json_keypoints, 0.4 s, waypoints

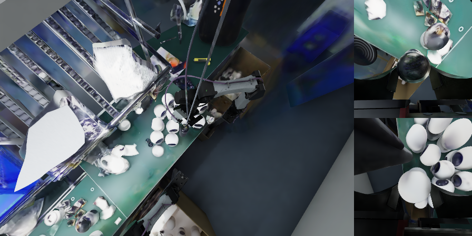R 202 -33 327, -8 53 -85, 98 -9 -15, 82. L 173 818 262, 46 27 -85, 53 -85 2, 81. Camera 133 155 1114, 15 -18 -97, -77 -64 0
{"right": {"points": [211.5, -95.7, 428.7, 151.2, -27.9, 335.0, 252.1, -37.3, 319.3]}, "left": {"points": [117.4, 785.6, 363.1, 199.4, 774.7, 262.5, 145.8, 860.7, 260.5]}}

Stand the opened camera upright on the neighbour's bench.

{"right": {"points": [211.6, -91.7, 422.4, 165.7, -20.7, 329.1, 241.1, -25.8, 319.3]}, "left": {"points": [123.5, 799.0, 350.9, 201.0, 805.5, 252.0, 157.8, 868.3, 251.6]}}
